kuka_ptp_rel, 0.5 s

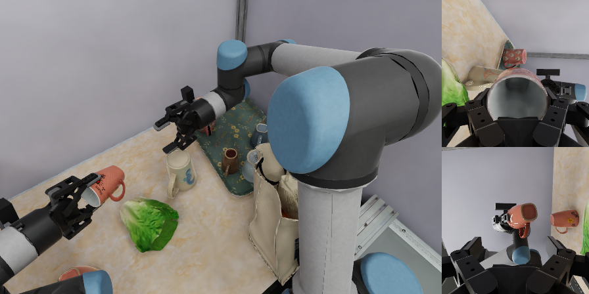R joints -197 -61 86 -26 -25 -85, 546 -101 271, -12 99 0, -8 -1 -100, 85. L joints -200 -74 128 -206 -131 -72, 517 87 256, 40 -84 -36, 17 -32 93, 66. Camera 150 1 757, 48 -35 -81, -60 -80 0

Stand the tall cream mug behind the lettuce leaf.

R: PTP_REL {A1 0.87, A2 -11.74, A3 12.01, A4 -44.57, A5 -6.55, A6 50.40}
R: GRIP(84.7)
L: PTP_REL {A1 0.35, A2 -3.05, A3 -4.73, A4 30.69, A5 10.52, A6 8.23}
L: GRIP(26.3)
